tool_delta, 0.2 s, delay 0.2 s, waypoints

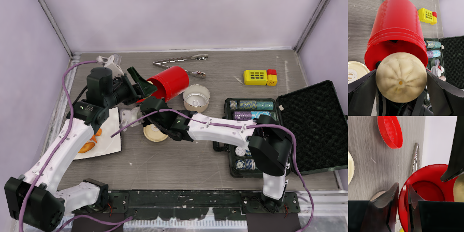R -101 762 501, -49 49 72, -1 -83 55, 11. L -116 678 498, 53 40 75, 72 -67 -15, 64. Camera 943, -3 86 50, 100 3 0

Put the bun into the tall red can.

R500499500500500501489 L493494509501497500494
